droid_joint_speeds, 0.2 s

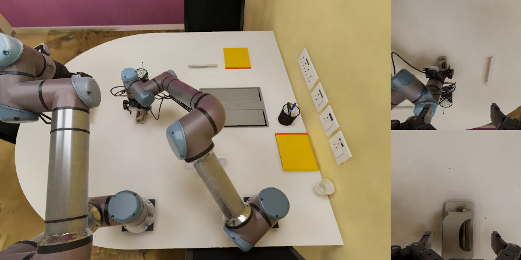R joints 127 -38 58 -113 -85 38, 558 336 35, -1 9 -100, 0 100 9, 88. L joints 95 -118 102 -102 -93 6, 380 429 476, 49 -1 -87, 3 100 0, 87. Camera -160 11 1043, 51 0 -86, -2 -100 -1

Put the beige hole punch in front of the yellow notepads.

[0.00, 0.02, 0.02, -0.04, 0.00, 0.00, 0.00, 0.00, 0.00, 0.00, 0.00, 0.00, 0.00, 0.01]
